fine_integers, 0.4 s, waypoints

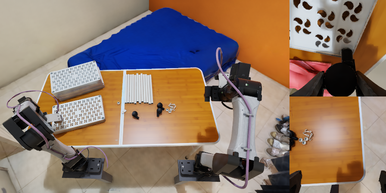R 274 -354 313, 47 0 -88, -2 -100 -1, 90. L 189 548 74, -6 13 -99, -86 -51 -2, 36. Camera -137 -37 947, 53 2 -85, 2 -100 -1
27426,-35400,31316,-30405,344,-7509,8960,18920,54803,7431,-26533,15068,1797,3601

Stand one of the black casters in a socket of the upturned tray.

27423,-35381,31325,-30400,331,-7514,8960,18625,54914,7014,-26571,15135,1847,0
